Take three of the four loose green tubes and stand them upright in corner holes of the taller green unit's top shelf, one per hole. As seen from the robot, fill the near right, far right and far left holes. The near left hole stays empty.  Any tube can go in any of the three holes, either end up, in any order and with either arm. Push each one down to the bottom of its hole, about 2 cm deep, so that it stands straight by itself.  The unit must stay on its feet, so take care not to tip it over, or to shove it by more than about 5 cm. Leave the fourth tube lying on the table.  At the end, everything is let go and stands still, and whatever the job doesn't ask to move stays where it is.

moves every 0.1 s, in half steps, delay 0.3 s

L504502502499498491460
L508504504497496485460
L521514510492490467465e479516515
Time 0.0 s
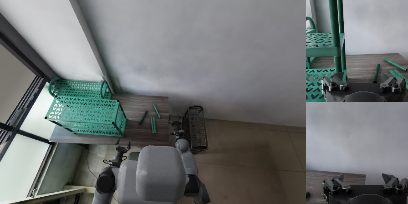C561 R554792381487526596599499514090e587781220 L446796325516529594599499483089e419740173

L532520512488486450484e478526520
L546528514481488440494
L550532519477486435500
L557532526475486435500e508558533
L565536528470490436500e496562544
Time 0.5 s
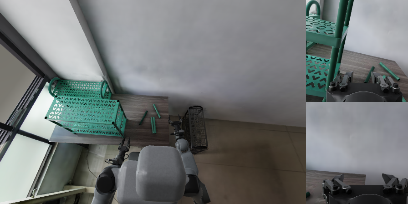C561 R554792381487526596599499514090e587781220 L452799327518532593593462495043e418746177

L586546533461500444500
L599554539454506451500
L599546541459512475500e499602605
L594544538463518496500e483594623
L594540528468526510500
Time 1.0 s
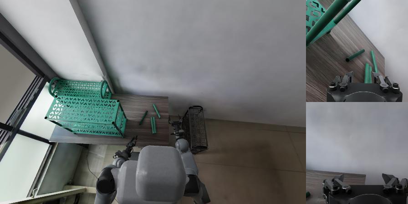C561 R554792381487526596599499514090e587781220 L473811334535549580559422522043e423763190

L592538524474526518500
L582532521480524524500e511558629
L575528514483524524500e499544629
L547520509489518520500
L533510506495512513500
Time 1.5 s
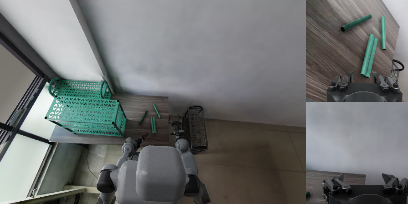C561 R554792381487526596599499514090e587781220 L495823339541574554571437532043e427784218

L516508501497506507500e483504539
L507502500e475500524
L496504501
hold
hold
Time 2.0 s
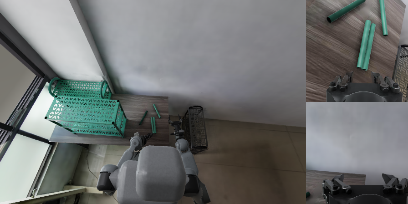C561 R554792381487526596599499514090e587781220 L502826340537581546580447527043e427789235

L504504509502502506487
L506506520503504512487
L512514545506506527491e492506588
L514520563511508541500e498506620
L514526580515512553500
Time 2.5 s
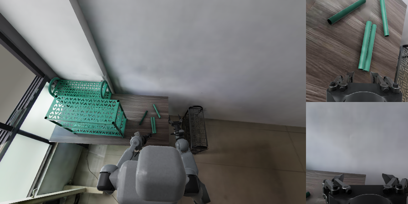C561 R554792381487526596599499514090e587781220 L502826342534582547583450526032e427789241

L517532585516512559500
L517542581515512553500e538486619
L514554573512510545500e525476611
L497556556506504527500
L495554532501500509500
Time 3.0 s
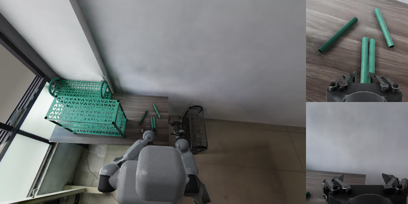C561 R554792381487526596599499514090e587781220 L506833362502583556598489514030e433789266

L489540520e484486533
L492526513e479484536
L495510511
L498504501
hold
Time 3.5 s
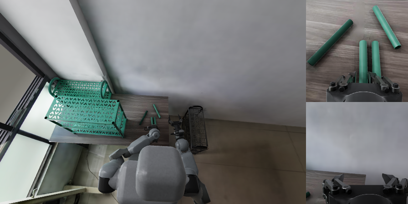C561 R554792381487526596599499514090e587781220 L505844371493581558599500512030e434786280

hold
hold
R500500500500500500460 L500500500500500500470
R500500500500500500460 L500500500500500500470
R500500500500500500464 L500500500500500500482
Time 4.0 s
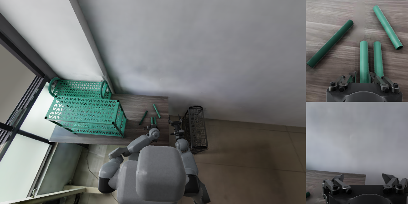C561 R554792381487526596599499514090e587781220 L505845371493581559599500512030e433785282

R500500500500500500483 L500500500500500500483
R500500500500500500493 L500500500500500500483
hold
hold
hold
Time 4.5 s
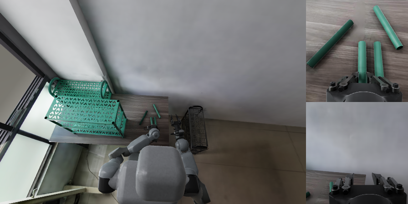C561 R554792381487526596599499514043e587781220 L505845371493581558599500512018e433785282

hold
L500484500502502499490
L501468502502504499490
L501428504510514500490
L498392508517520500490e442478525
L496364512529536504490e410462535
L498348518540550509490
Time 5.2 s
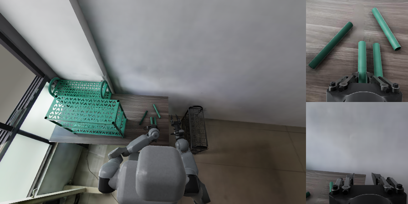C561 R554792381487526596599499514043e587781220 L505838371495579561600500508018e427783283

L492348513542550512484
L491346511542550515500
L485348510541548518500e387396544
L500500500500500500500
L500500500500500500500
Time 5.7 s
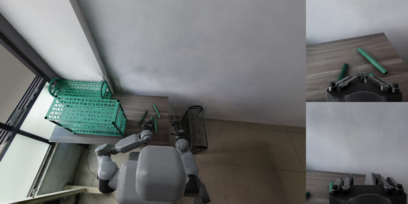C561 R554792381487526596599499514043e587781220 L501803376518557580594513470000e407773289

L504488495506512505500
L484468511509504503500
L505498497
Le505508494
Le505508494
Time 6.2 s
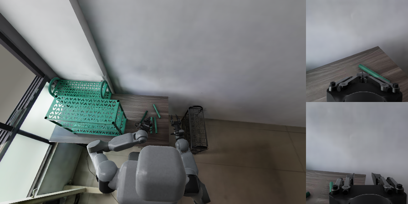C561 R554792381487526596599499514043e587781220 L500795376523552582591518463000e397764293

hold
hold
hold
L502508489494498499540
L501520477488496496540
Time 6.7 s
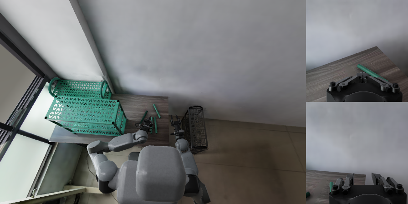C561 R554792381487526596599499514043e587781220 L500795376523552582591518463000e397764292

L504548446473494492533e500500500
L501570424462490490514e499500498
L503582406456486489500
L504592393449482489500
L506584396452480490500
L503572413459478494500e513512494
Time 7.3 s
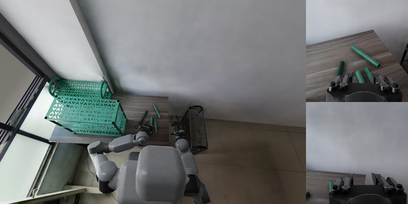C561 R554792381487526596599499514043e587781220 L500810361521571567595502468042e398766291

L501552438472484498500e503494512
L498530465484492499500
L499514484493496500500
L498508494
hold
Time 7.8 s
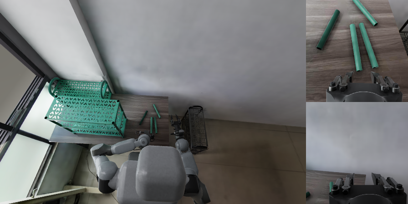C561 R554792381487526596599499514043e587781220 L502825340518588544598488484042e401771288

hold
hold
L503504512503498501500
L508506526506496501500
L510518564512490506500
L506528598520484511500e549504539
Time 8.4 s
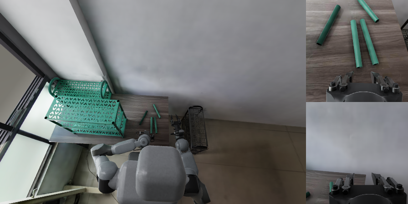C561 R554792381487526596599499514043e587781220 L502826340517588544598489485042e404771289

L504546611521482512500e555506538
L502558613521482512500
L498564579513488508500
L494564548506496505500
L492546527
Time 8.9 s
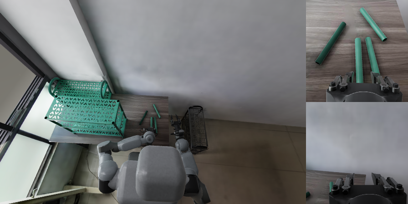C561 R554792381487526596599499514043e587781220 L505834364504580560600498497042e413773294

L496530515503500501500e506508491
L500514507e503508491
L497508499
hold
hold
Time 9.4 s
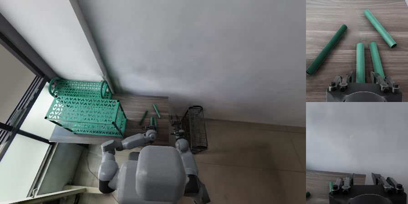C561 R554792381487526596599499514043e587781220 L504844371501578562600500498042e418774295

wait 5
L500500500500500500460
L500500500500500500460
L500500500500500500471
L500500500500500500483
L500500500500500500483
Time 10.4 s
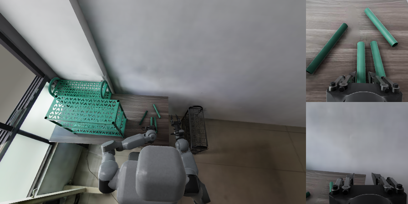C561 R554792381487526596599499514043e587781220 L504844371501578563600499498018e418775295

L500500500500500500483
L505484497500504500490
L507468493502506499490
L503428498508514497490
L500398500513522498490
L496368505525536505490e431462506
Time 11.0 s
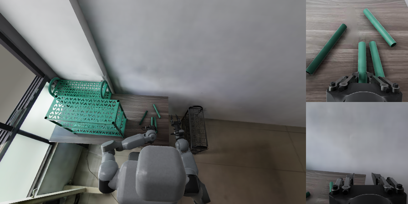C561 R554792381487526596599499514042e587781220 L505841370503578563600499496018e415773295

L495354503533548509490e415442507
L488352501534550511490
L486350500536550514490
L483352500536546517490
L478354500536544517490
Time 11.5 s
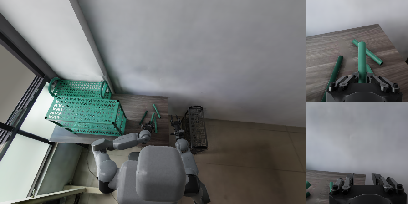C561 R554792381487526596599499514042e587781220 L502809373523563575593510464018e398761296

L472356505535540519490e420376499
Re511496502 L464360508534538525490e426370491
Re511496502 L461358514533536526490
L453362520531530527490
L446370527530526530490
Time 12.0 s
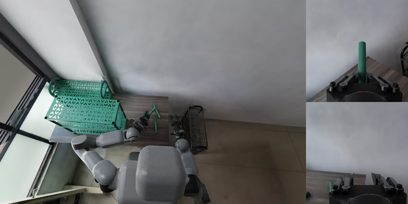C561 R555792381487526596599500513042e587781220 L495772375545544578568541438018e377734295

L442378528526522531490
L428390533520514532490
L420394538519510535490
L406400540518506536490
L396408540515504536490
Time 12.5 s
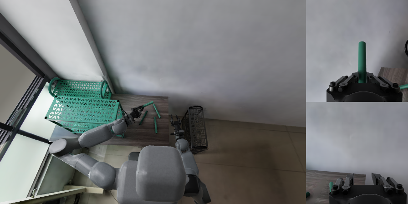C561 R554792381487526596599499514042e588780220 L481740380553540575536570438018e365712285

L383418539510500536490
L374426538506494537490
L366434534503492537490
L363442531503490537490
L358452527501488536490
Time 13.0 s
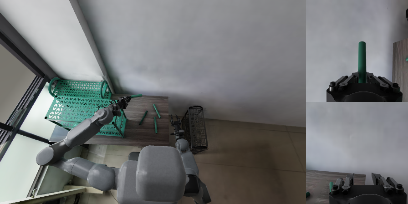C561 R555792381487526596599499514042e588780220 L454719389540549578505583445018e361702276

L359458521496488537490
Re511496502 L355460519496486537490
Re511496502 L357464518496486537490e503500508
R495506496495498506500 L358470513492484537490e503502512
R488510494490496514500 L359472510491484536490
